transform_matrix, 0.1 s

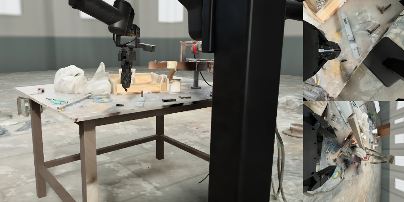R 274 -320 243, 79 24 -56, 30 -95 1, 108. L 297 232 85, 4 4 -100, -72 70 0, 9. Camera -980 663 277, 90 -39 -19, -40 -92 0
right matrix: 0.529 0.298 0.795 0.274 0.170 -0.955 0.245 -0.320 0.832 0.006 -0.555 0.243; gripper: 0.108
left matrix: -0.697 -0.716 0.041 0.297 -0.715 0.698 0.039 0.232 -0.057 -0.002 -0.998 0.085; gripper: 0.009

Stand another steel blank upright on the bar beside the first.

left matrix: -0.743 -0.662 0.101 0.307 -0.655 0.750 0.093 0.203 -0.137 0.003 -0.991 0.084; gripper: 0.000
